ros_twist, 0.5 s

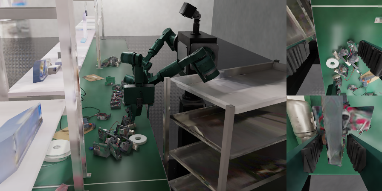R 370 -30 65, 12 -27 -95, 41 -86 30, 37. L 358 464 299, 0 -1 -100, 100 -1 0, 80. Camera 473 1775 891, -10 -93 -34, -99 10 0

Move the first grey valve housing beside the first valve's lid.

right_twist: {linear: {x: 0.007, y: -0.011, z: 0.001}, angular: {x: -0.03, y: -0.01, z: -0.01}}
right_gripper: {position: 0.000}
left_twist: {linear: {x: 0.000, y: 0.000, z: 0.000}, angular: {x: 0.00, y: 0.00, z: 0.00}}
left_gripper: {position: 0.080}
